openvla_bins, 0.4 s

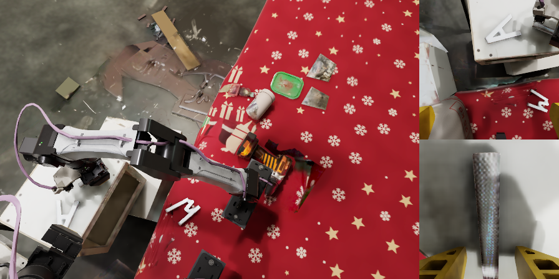R -332 95 775, 1 36 93, -61 -74 29, 39. L -304 230 472, -40 11 91, 48 -82 30, 94. Camera 1180, 0 -36 -93

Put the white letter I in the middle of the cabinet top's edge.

128 127 127 129 128 128 0 128 128 128 128 128 128 255
